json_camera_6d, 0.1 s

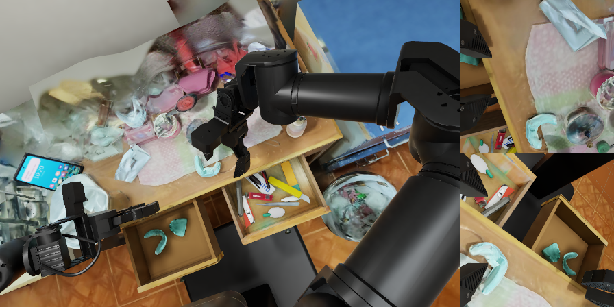R -21 38 715, -10 67 74, -81 -49 32, 89. L -228 151 721, 50 -10 86, 84 -20 -51, 52. Camera 769, -16 -17 -97
{"right": {"position": [-0.021, 0.038, 0.715], "rotation": [-0.577, 0.565, -0.590, -0.810, -0.489, 0.325], "gripper": 0.089}, "left": {"position": [-0.228, 0.151, 0.721], "rotation": [-0.218, -0.976, 0.019, 0.835, -0.197, -0.514], "gripper": 0.052}}

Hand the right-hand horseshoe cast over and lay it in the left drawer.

{"right": {"position": [-0.030, 0.031, 0.715], "rotation": [-0.525, 0.585, -0.618, -0.846, -0.440, 0.302], "gripper": 0.099}, "left": {"position": [-0.228, 0.151, 0.721], "rotation": [-0.218, -0.976, 0.019, 0.836, -0.196, -0.513], "gripper": 0.052}}
